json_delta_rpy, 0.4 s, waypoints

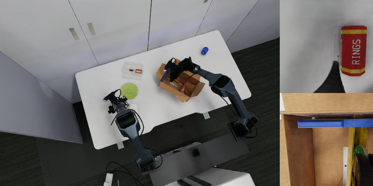R 464 -61 96, 7 19 -98, 64 -76 -10, 9. L 392 371 78, 24 10 -96, 36 -93 0, 61. Camera 48 321 1455, 26 -9 -96, -32 -95 0

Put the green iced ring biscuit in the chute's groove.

{"right": {"position": {"x": 0.1, "y": 0.9, "z": -5.2}, "rotation": {"roll": -2.8, "pitch": -2.4, "yaw": -0.4}, "grip": 0.06}, "left": {"position": {"x": 0.0, "y": -0.1, "z": 0.2}, "grip": 0.62}}
